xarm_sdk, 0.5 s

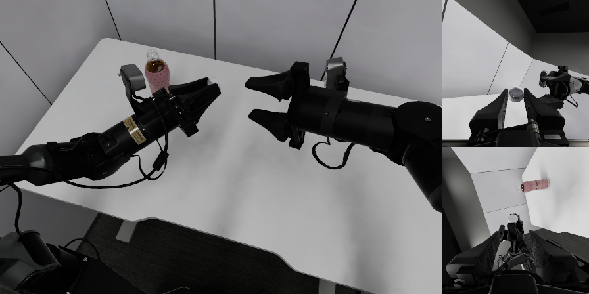R 320 -12 341, 23 93 -28, -22 -23 -95, 55. L 336 77 323, 74 -65 16, -65 -64 42, 29. Camera 20 -39 696, 48 14 -86, 28 -96 0
right.set_servo_cartesian([319.7, -12.1, 340.8, -106.2, 8.9, -16.4])
right.set_gripper_position(474)
left.set_servo_cartesian([336.2, 76.6, 322.7, 69.6, -63.4, 67.2])
left.set_gripper_position(248)

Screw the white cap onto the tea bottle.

right.set_servo_cartesian([319.3, 0.8, 345.0, -104.0, 11.3, -16.0])
left.set_servo_cartesian([317.1, 65.7, 333.3, 63.3, -61.3, 68.7])
left.set_gripper_position(0)
